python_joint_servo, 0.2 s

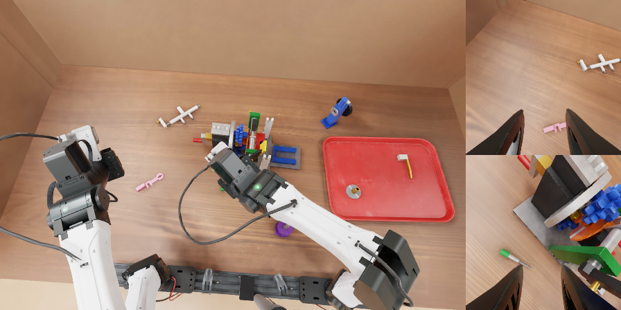R joints 54 99 77 -38 20 -1, 301 59 158, 55 18 -81, 66 -69 30, 36. L joints 28 58 57 -41 3 1, 274 392 251, 68 31 -66, 44 -90 3, 40. Camera 36 57 868, 40 1 -92, 7 -100 2
right.servo_j([0.935, 1.727, 1.349, -0.668, 0.345, -0.021])
right.gripper.move(0.036)
left.servo_j([0.488, 1.014, 1.002, -0.716, 0.049, 0.019])
left.gripper.move(0.040)

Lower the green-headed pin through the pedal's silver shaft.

right.servo_j([0.922, 1.840, 1.470, -0.764, 0.262, -0.240])
right.gripper.move(0.037)
left.servo_j([0.489, 1.007, 1.004, -0.714, -0.004, -0.008])
left.gripper.move(0.041)
